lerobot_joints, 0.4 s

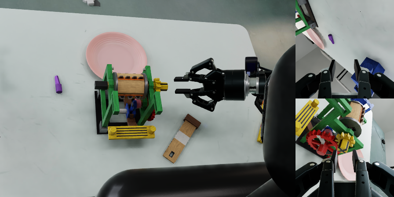R joints 53 -52 14 87 12 28 -22, 374 -130 182, 29 81 -52, 68 21 70, 30. L joints -57 61 27 -73 49 -6 -39, 375 331 98, 54 -57 -62, 4 75 -66, 42. Camera 3 203 857, 42 -30 -85, -15 -95 27
{"right_j1.pos": 53.2, "right_j2.pos": -52.0, "right_j3.pos": 14.1, "right_j4.pos": 87.0, "right_j5.pos": 12.0, "right_j6.pos": 28.5, "right_j7.pos": -22.0, "right_grip.pos": 34, "left_j1.pos": -57.3, "left_j2.pos": 61.3, "left_j3.pos": 26.8, "left_j4.pos": -72.6, "left_j5.pos": 48.5, "left_j6.pos": -6.0, "left_j7.pos": -38.6, "left_grip.pos": 48}

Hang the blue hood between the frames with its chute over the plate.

{"right_j1.pos": 53.2, "right_j2.pos": -52.0, "right_j3.pos": 14.1, "right_j4.pos": 87.0, "right_j5.pos": 12.0, "right_j6.pos": 28.5, "right_j7.pos": -22.0, "right_grip.pos": 34, "left_j1.pos": -48.9, "left_j2.pos": 57.3, "left_j3.pos": 18.6, "left_j4.pos": -60.7, "left_j5.pos": 44.5, "left_j6.pos": -12.3, "left_j7.pos": -40.8, "left_grip.pos": 48}
